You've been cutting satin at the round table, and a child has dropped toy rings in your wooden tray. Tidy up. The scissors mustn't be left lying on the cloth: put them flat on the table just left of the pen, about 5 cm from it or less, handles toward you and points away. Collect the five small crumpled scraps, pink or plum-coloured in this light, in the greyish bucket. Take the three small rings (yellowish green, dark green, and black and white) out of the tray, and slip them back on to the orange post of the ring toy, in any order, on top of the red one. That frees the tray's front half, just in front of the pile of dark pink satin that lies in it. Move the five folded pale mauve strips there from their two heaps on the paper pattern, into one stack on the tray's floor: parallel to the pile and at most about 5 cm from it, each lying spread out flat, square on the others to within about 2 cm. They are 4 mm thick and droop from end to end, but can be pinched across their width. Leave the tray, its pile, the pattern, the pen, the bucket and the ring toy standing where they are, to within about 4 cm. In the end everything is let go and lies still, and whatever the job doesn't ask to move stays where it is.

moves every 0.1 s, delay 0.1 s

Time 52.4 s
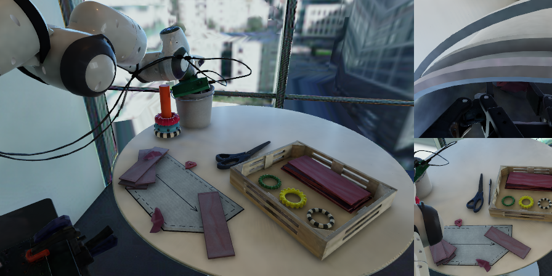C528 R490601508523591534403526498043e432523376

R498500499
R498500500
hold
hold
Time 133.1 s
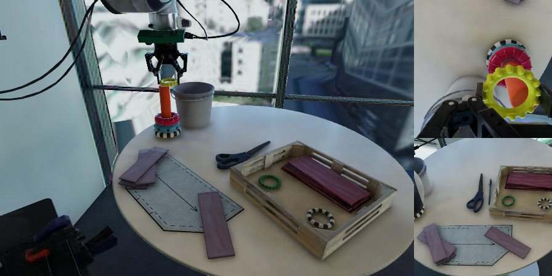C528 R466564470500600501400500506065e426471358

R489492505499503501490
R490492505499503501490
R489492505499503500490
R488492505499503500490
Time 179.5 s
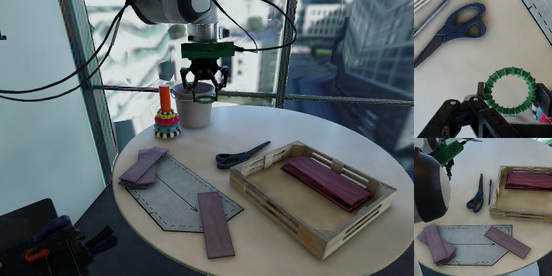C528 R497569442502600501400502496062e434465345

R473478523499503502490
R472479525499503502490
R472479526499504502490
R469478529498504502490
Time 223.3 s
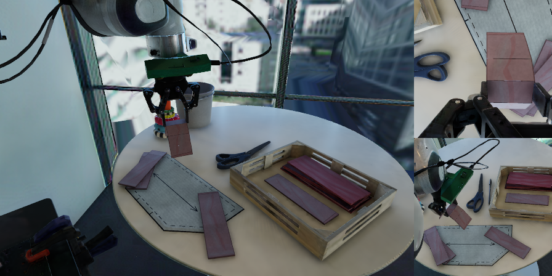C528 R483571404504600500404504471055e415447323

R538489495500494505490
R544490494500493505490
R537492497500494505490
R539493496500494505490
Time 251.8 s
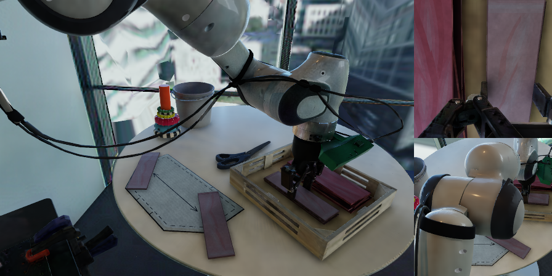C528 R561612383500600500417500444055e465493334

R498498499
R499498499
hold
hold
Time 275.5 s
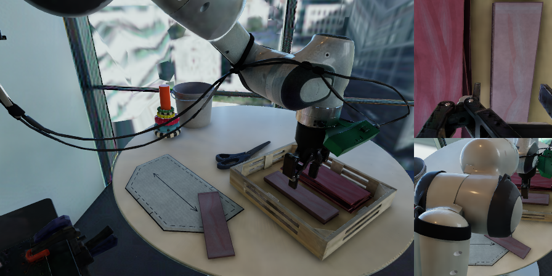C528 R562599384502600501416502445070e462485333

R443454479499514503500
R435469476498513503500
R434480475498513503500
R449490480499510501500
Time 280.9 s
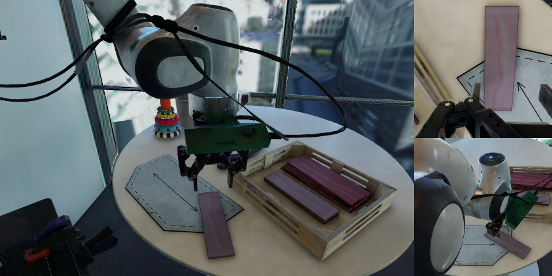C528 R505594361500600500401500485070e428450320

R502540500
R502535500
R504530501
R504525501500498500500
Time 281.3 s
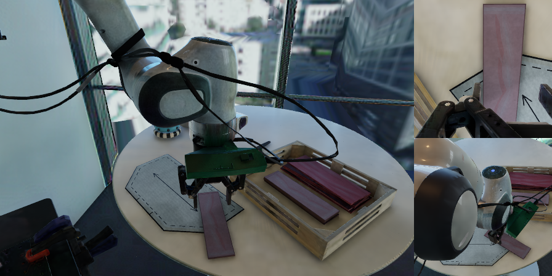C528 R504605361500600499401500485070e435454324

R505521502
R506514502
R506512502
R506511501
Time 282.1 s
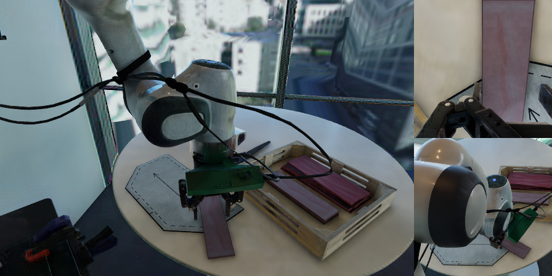C528 R504612361500600499401500485070e440458326

R505508501
R506505501
R506503501
R505502500
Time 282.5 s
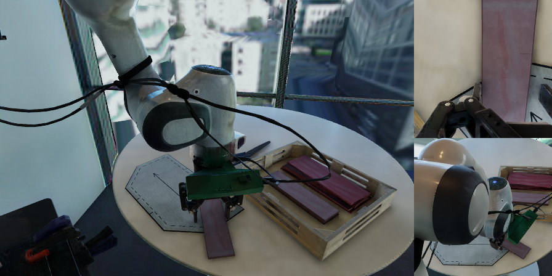C528 R504614361500600499401500485070e441459327

R505502500
R504502500
R504502500
R503502500
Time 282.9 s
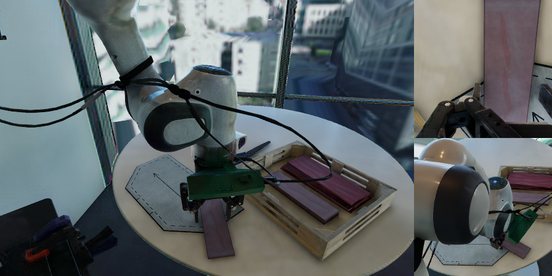C528 R505614362500600499401500484070e441460327

R502501500
hold
hold
hold
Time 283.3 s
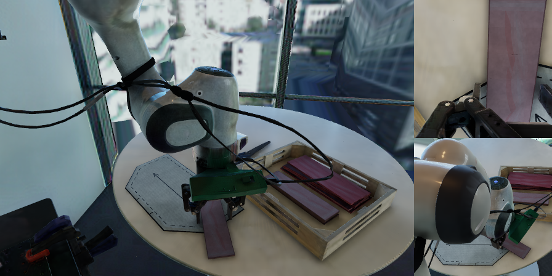C528 R505615362500600499401500483070e442460327

R499499500501500500469
R499499500501500500469
R499499500500500500472
R499499500500500501482
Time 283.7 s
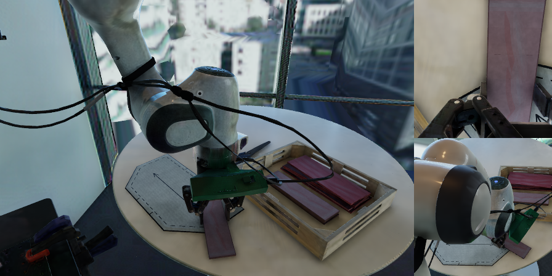C528 R506615361500600500402500482055e442460327

R498500500500500501484
R498500500500500501484
R498500500500501501484
hold
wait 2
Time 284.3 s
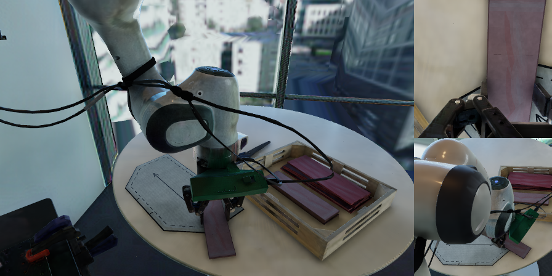C528 R506615362500600500401500483055e442460327

hold
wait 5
R499489499
R499479499
R500458500
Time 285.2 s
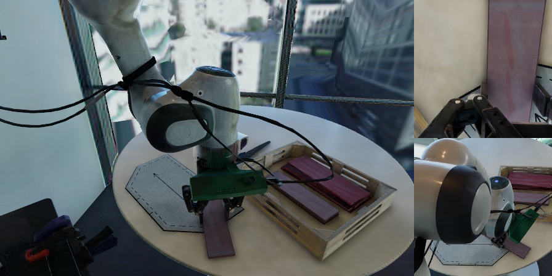C528 R505614361499600499401499483055e440459326

R501439500
R510424503501494498490
R517417505501490498490
R532424510501485498490
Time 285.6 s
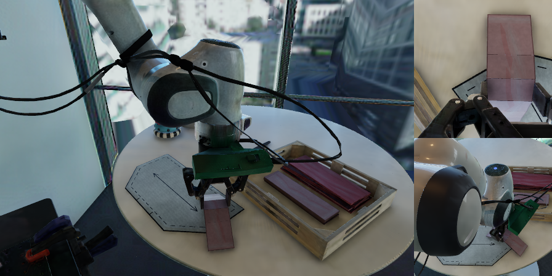C528 R507597363498600500402498479055e434454323

R546434514500483498490
R552454516500483499490
R553471516499485499490
R553484516499486499490
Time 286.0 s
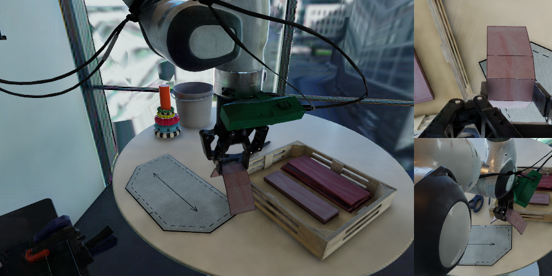C528 R518579367499600501407500464055e430451320

R543495513498490499490
R545499513498490500490
R547499514498489499490
R553496515498488499490
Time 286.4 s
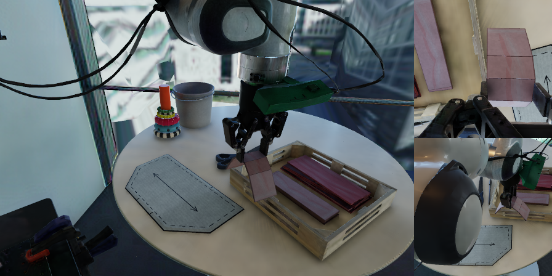C528 R529576372498600502411499454055e436454322

R546497512498491499490
R548500512498493499490
R551503513498494498490
R556504515498494498490
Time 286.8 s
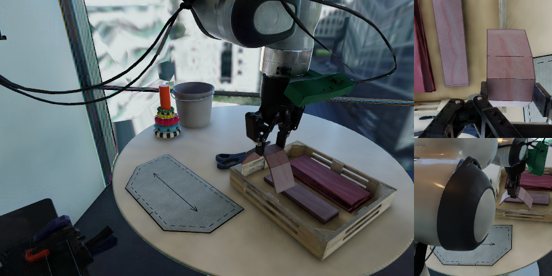C528 R539574376498600502415499447055e443460325

R547505512498496498490
R547513512497497498490
R547521512497499498490
R546523512497499498490
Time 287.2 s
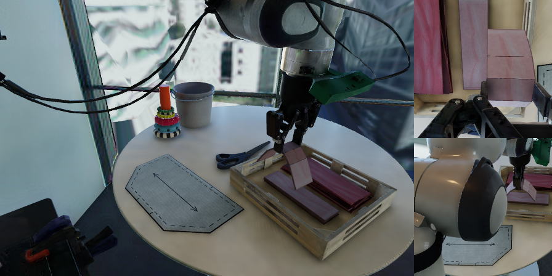C528 R550576380498600502417499445055e451468328

R539534510498499498490
R532542507498499498490
R525543504498499498490
R521545502498500497490
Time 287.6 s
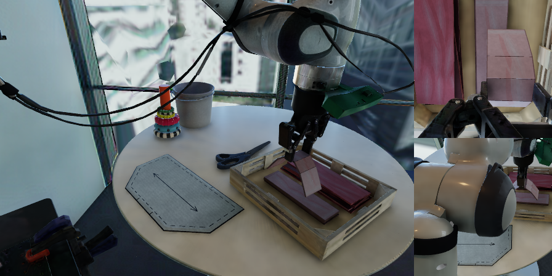C528 R556587382496600501417498444055e458477331

R519544502498500496490
R518537501498500495490
R517533501498499495490
R516528502499500495490
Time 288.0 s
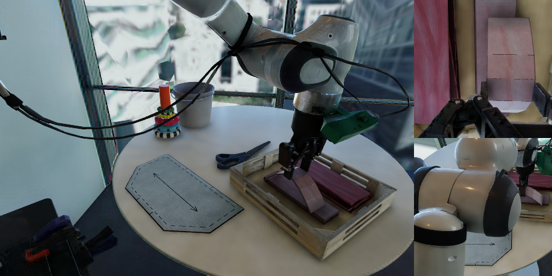C528 R557598382495600501417496444055e462484332

R516523502499500495490
R515520502499500495490
R515514502499500495490
R514512502499500495490
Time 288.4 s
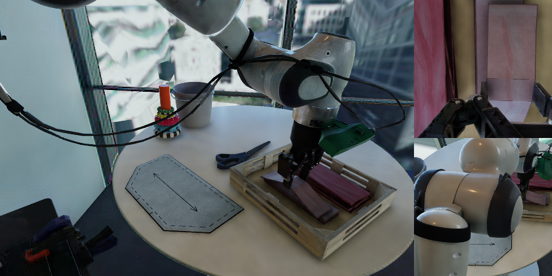C528 R557604382495600501417496444055e463487333

R514511502499499495490
R514512501499499494490
R514513501499499494490
R513513501499499495490
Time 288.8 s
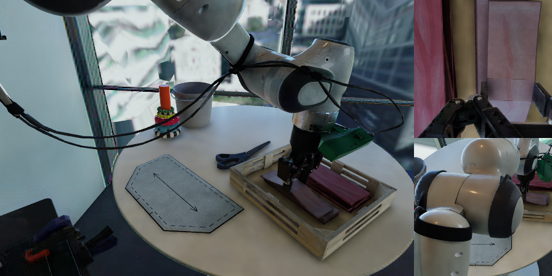C528 R557607382495600501417496444055e464489333

R513512501499500495490
R513509501499500495490
R513506501499499495490
R513504501499499495490
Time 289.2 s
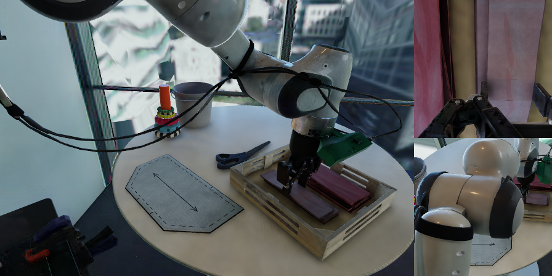C528 R557609382495600501417496444055e465490333

R513503501499499495490
R513503501499499495490
R513503501499499495490
R511503501499500496490
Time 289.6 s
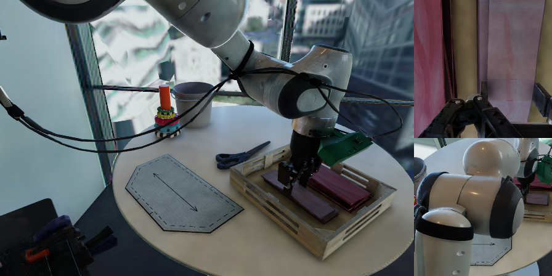C528 R559609382497600500417498444055e465491334

R507503501
R504502501
hold
hold
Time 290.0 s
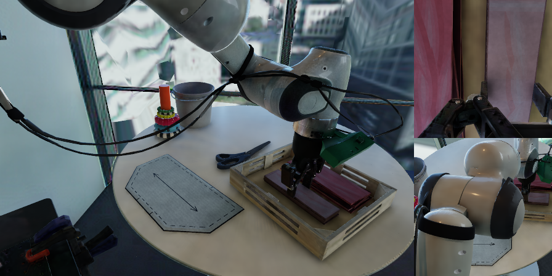C528 R561610383499600500418499443055e465492334

hold
hold
hold
hold
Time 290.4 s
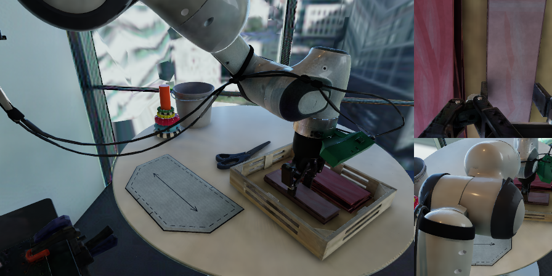C528 R561610383500600500417500444055e465492334

hold
hold
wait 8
R499499499500500500515
R499499499500500500515
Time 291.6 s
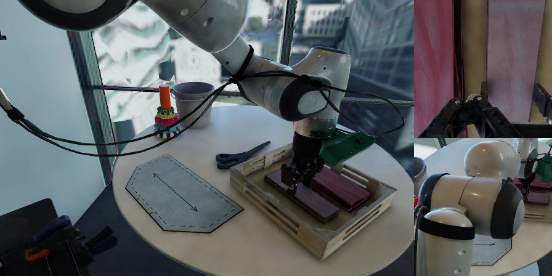C528 R561610383500600500417500444055e465492334

R499499499500500500515
R499499499500500500506
hold
hold
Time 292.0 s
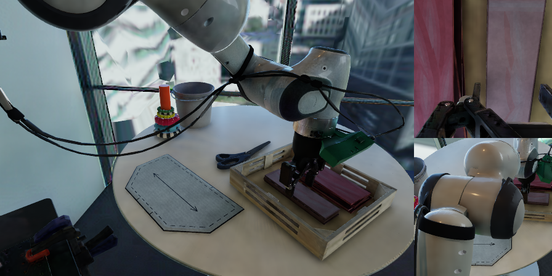C528 R561610383500600500417500444070e465491334

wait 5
R499491499
R499484499
R499469499
R498457499
R496448498
R495444498
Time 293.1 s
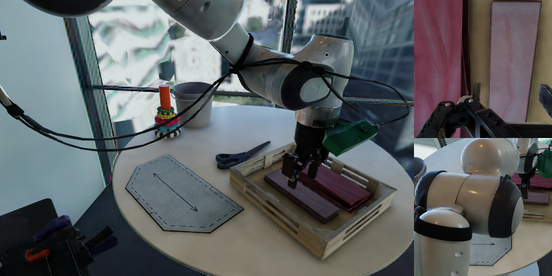C528 R562600383501600500417501444070e463487333

R494447497
R494452497
R493459498
R494465498
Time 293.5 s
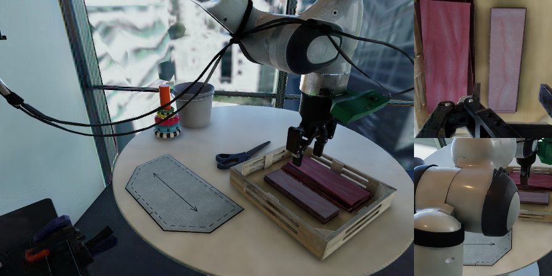C528 R562584383502600500417501444070e460480331

R495471499
R495476499
R496485500
R497492500
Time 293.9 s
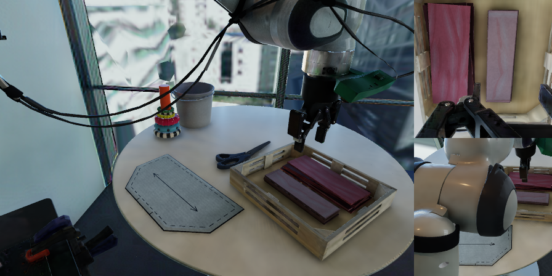C528 R561575383501600500417501444070e457476330

R498498501
R498500501
R498501501
hold
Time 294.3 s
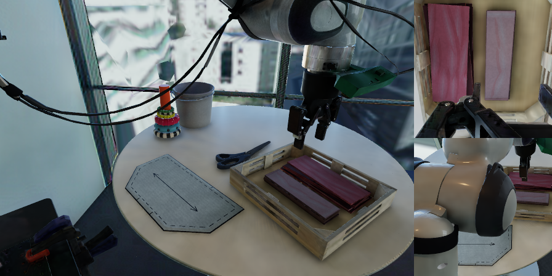C528 R561575382501600499417500444070e457476330

hold
R501500502
R502499502
R503499502
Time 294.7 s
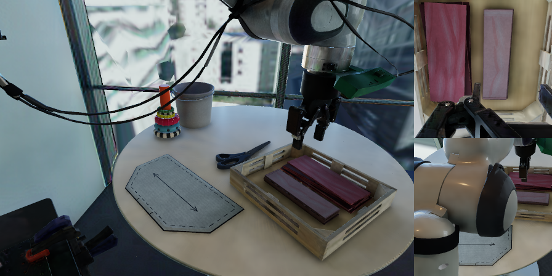C528 R560575382500600500417499444070e457476330

R503500502
R502501502
R502502502
R501502502
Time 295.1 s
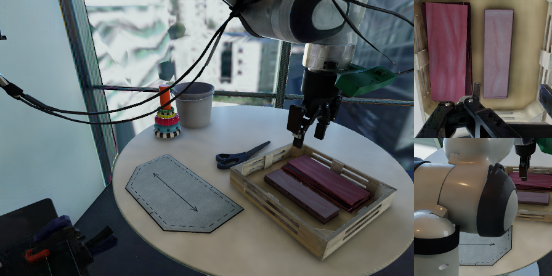C528 R560574382500600500417500444070e457476330

R501502501
R501501501
hold
hold
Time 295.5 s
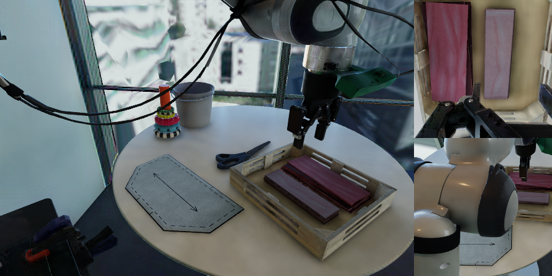C528 R561575383500600500417500444070e458476330

hold
hold
hold
hold
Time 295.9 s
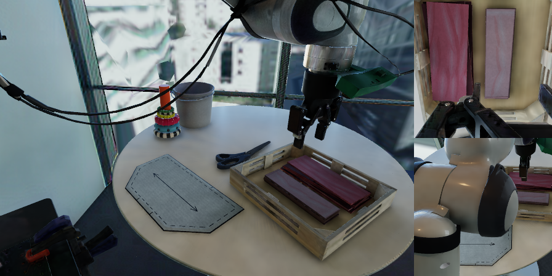C528 R561575383500600500417500444070e458477330

hold
hold
hold
hold
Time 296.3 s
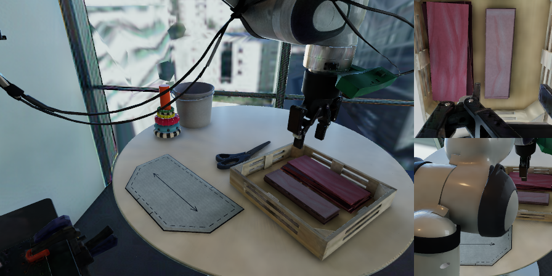C528 R561575383500600500417500444070e458477330

hold
hold
hold
hold
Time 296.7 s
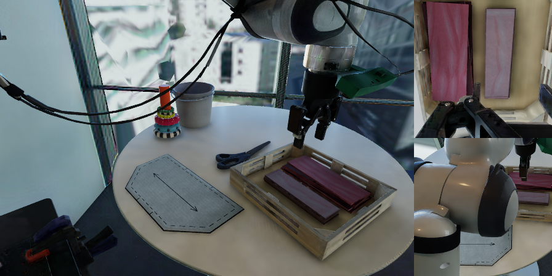C528 R561575383500600500417500444070e458477330

done
